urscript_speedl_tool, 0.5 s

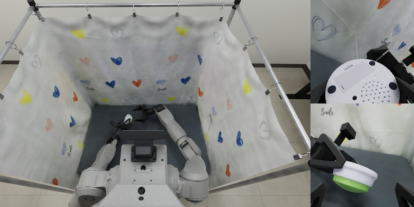R -144 1246 639, -97 6 -24, -24 -2 97, 89. L -207 1271 610, 48 -10 87, 54 -75 -38, 85. Camera 1385, 1 86 52, 100 -2 0

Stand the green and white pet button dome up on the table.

speedl(in_tool([0.020, 0.001, 0.043, 0.10, 0.35, -0.19]), a=5) # right
rq_move(1) # right
speedl(in_tool([0.058, 0.003, -0.034, 0.03, 0.31, -0.64]), a=5) # left
rq_move(128) # left
